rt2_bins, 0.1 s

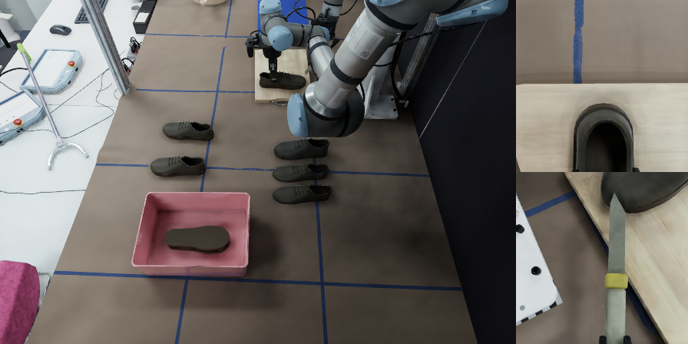R 159 -196 57, 12 23 -97, 88 -47 0, 18. L 362 -41 60, -7 -1 -100, 4 -100 1, 47. Camera 382 1123 1031, 2 -57 -82, -100 -3 -1

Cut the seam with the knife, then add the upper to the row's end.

0 128 125 131 128 128 128 254 128 128 128 128 128 128 236
